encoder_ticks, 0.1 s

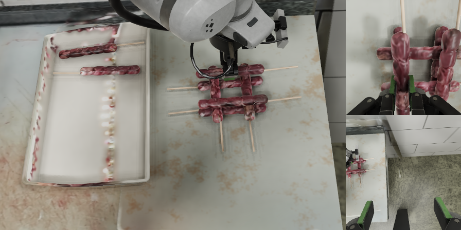R joints -3 -63 -8 -160 -3 126 -5, 350 -315 551, 48 1 -88, 0 -100 -1, 91. L joints -6 48 -16 -109 29 154 44, 546 13 63, 0 0 -100, -100 -8 0, 21. Camera -8 5 856, 48 14 -86, 6 -99 -12
2019,1333,1957,230,2011,3478,1996,91,1977,2599,1862,804,2375,3797,2547,21

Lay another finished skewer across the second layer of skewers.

2019,1333,1957,230,2011,3478,1996,91,1976,2607,1862,815,2373,3792,2549,0
